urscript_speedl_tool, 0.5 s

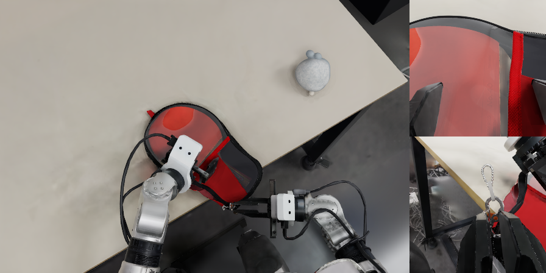R 67 800 136, -99 14 5, 3 -14 99, 7. L -5 809 259, 48 56 67, 83 -4 -56, 69. Camera 844, 0 94 34, 100 0 0

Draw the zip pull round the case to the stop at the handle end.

speedl(in_tool([-0.008, 0.060, -0.005, -0.15, 0.00, 0.29]), a=5) # right
rq_move(255) # right
speedl(in_tool([-0.001, -0.002, 0.000, 0.01, 0.00, -0.01]), a=5) # left
rq_move(43) # left
